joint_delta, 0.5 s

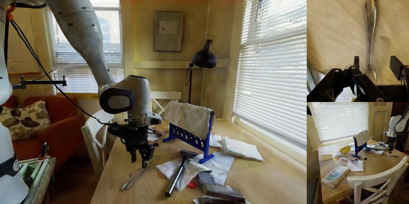R joints 2 11 -3 -148 1 160 -32, 443 -8 62, 0 1 -100, -51 86 0, 54. Camera 286 -528 430, 38 90 -21, 92 -39 1

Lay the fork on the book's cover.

R498559503513510544491499
